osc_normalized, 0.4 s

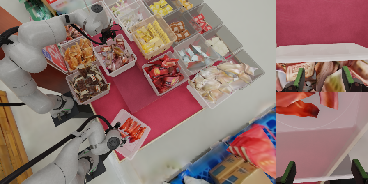R 296 -150 59, -12 22 -97, -91 -42 2, 91. L 632 519 155, 0 6 -100, 100 2 0, 66. Camera 531 -180 1072, 9 19 -98, 86 -50 -2

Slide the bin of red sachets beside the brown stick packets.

[-0.022, 0.094, -0.042, -0.012, 0.020, -0.038, -1.00, 0.050, -0.203, 0.158, -0.102, -0.009, -0.028, -0.14]
